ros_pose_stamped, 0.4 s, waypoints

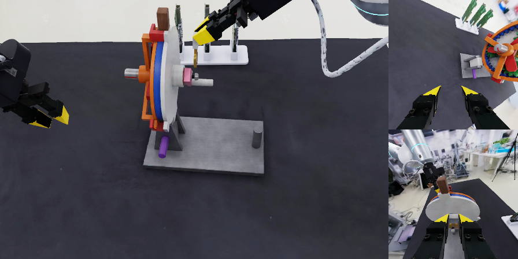R 695 -11 288, 2 78 -62, 98 -15 -16, 18. L 622 272 171, 18 -43 -89, -19 -90 40, 39. Camera 128 17 686, 66 0 -75, -4 -100 -3
right_pose: {position: {x: 0.6953, y: -0.0110, z: 0.2884}, orientation: {x: -0.706, y: -0.560, z: -0.278, w: 0.334}}
right_gripper: {position: 0.0175}
left_pose: {position: {x: 0.6219, y: 0.2716, z: 0.1713}, orientation: {x: 0.968, y: -0.073, z: 0.109, w: 0.213}}
left_gripper: {position: 0.0385}

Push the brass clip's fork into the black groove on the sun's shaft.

right_pose: {position: {x: 0.6917, y: -0.0070, z: 0.2749}, orientation: {x: -0.706, y: -0.560, z: -0.276, w: 0.334}}
right_gripper: {position: 0.0000}
left_pose: {position: {x: 0.6220, y: 0.2717, z: 0.1715}, orientation: {x: 0.968, y: -0.074, z: 0.109, w: 0.213}}
left_gripper: {position: 0.0392}
